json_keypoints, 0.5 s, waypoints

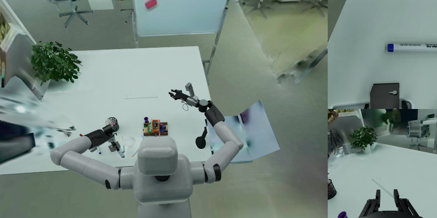R 623 -104 262, 60 79 -15, 77 -61 -16, 26. L 328 343 12, 0 -1 -100, 87 49 0, 68. Camera -170 4 1345, 51 -3 -86, -6 -100 0
{"right": {"points": [551.2, -198.8, 279.0, 604.9, -89.9, 265.3, 640.7, -118.4, 257.9]}, "left": {"points": [327.4, 344.5, 131.6, 366.1, 365.2, 11.5, 289.2, 321.8, 11.7]}}

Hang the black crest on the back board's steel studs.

{"right": {"points": [551.2, -199.0, 279.0, 604.7, -89.8, 265.2, 641.0, -118.7, 257.7]}, "left": {"points": [327.9, 345.0, 132.3, 345.3, 353.8, 12.4, 311.7, 335.0, 12.3]}}
